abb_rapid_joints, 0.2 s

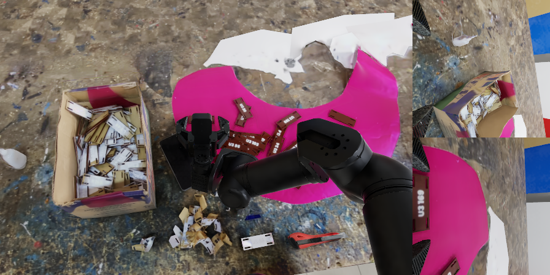R joints -76 -17 128 -86 -103 -40 -69, 592 -67 8, 90 -12 -43, -13 -99 0, 93. L joints 24 25 72 -152 -3 76 -94, 264 449 241, 75 -29 -59, -35 -94 2, 95. Camera 153 -17 757, 43 -6 -90, -14 -99 0
T_ROB_R: MoveAbsJ [-76.4,-16.7,128.3,-86.4,-102.6,-39.5,-69.4], vmax, fine, tool0;
T_ROB_R: g_MoveTo 92.7;
T_ROB_L: MoveAbsJ [24.3,25.1,72.3,-151.6,-3.5,76.0,-94.1], vmax, fine, tool0;
T_ROB_L: g_MoveTo 94.6;

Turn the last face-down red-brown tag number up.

T_ROB_R: MoveAbsJ [-76.4,-16.8,128.1,-86.6,-102.8,-39.4,-69.2], vmax, fine, tool0;
T_ROB_R: g_MoveTo 94.6;
